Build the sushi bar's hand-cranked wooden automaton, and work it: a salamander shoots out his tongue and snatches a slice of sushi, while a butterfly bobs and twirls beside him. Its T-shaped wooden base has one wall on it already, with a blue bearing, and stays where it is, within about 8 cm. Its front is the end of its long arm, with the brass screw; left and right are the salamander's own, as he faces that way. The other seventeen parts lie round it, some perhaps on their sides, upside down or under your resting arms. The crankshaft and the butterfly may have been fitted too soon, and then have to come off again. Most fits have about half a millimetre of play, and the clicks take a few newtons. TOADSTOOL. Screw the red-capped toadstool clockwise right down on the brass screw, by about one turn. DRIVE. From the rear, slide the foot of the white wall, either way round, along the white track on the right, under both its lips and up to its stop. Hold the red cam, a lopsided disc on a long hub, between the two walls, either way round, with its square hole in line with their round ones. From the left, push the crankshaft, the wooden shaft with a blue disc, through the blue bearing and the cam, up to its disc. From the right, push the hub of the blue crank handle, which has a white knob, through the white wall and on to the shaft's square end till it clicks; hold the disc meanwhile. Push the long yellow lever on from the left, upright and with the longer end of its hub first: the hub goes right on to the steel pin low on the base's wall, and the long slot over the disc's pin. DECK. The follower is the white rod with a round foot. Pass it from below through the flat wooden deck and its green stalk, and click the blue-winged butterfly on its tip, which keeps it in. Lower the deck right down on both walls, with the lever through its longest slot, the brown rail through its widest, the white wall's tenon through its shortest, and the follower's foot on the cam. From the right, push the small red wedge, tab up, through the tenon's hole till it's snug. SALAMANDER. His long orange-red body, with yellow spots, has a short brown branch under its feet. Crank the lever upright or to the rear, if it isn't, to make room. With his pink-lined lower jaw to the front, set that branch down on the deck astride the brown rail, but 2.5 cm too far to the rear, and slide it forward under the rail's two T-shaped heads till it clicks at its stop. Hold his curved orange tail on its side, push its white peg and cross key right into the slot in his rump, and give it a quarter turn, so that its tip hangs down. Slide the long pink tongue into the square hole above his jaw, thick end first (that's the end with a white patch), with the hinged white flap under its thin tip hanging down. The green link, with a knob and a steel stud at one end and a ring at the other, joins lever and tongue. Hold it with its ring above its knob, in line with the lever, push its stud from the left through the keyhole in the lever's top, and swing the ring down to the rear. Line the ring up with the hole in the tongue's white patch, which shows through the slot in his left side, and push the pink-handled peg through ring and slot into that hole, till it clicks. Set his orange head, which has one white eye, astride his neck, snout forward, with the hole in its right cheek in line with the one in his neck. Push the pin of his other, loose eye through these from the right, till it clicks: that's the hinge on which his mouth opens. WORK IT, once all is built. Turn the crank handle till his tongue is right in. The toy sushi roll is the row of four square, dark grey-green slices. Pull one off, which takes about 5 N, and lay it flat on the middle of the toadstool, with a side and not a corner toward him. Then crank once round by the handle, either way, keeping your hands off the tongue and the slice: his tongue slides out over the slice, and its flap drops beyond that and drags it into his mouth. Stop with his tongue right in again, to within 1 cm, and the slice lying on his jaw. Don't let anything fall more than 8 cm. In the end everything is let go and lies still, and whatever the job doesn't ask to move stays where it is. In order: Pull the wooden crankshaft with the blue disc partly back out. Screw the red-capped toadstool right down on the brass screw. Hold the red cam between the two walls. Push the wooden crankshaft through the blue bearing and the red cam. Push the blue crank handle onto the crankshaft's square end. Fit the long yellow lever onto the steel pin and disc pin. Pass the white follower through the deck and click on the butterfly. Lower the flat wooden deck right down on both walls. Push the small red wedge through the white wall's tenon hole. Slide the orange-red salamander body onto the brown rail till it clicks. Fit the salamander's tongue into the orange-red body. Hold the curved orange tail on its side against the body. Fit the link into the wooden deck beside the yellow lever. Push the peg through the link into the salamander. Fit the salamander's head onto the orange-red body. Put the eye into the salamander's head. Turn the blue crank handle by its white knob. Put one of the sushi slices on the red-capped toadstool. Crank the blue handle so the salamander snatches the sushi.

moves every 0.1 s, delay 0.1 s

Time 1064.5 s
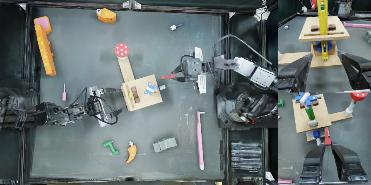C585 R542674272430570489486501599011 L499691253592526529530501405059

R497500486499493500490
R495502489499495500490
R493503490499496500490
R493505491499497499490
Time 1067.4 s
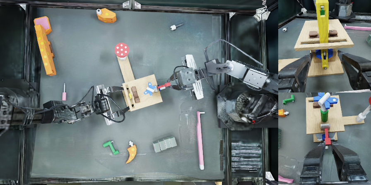C585 R538676266431570482475501597010 L506691255593525529530500404059

R502506498 L505508503
R503505498 L502508502
R504506499 L500507500
R504506499 L499507501
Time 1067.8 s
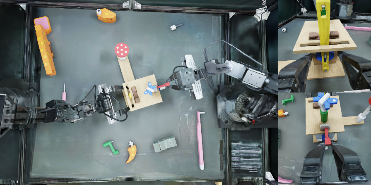C585 R538676266431570482475501597010 L507691256593525529530500405059

R504505498 L499507501
R503503499 L499505501
R502502500 L500503500
hold
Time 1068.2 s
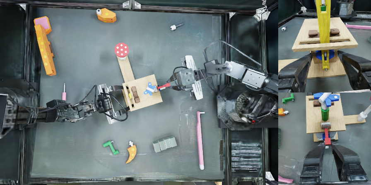C585 R539678265432571481475501597010 L507693256592526529530501405059

hold
hold
hold
R499500500 L500500500500500500460
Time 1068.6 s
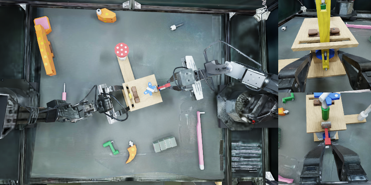C585 R539678265432571481475502597010 L507693256592526529530501405059

R498500501 L500500500500500500460
L500499500500500500460
L500499500500500500460
R498499501 L500499500500500500460
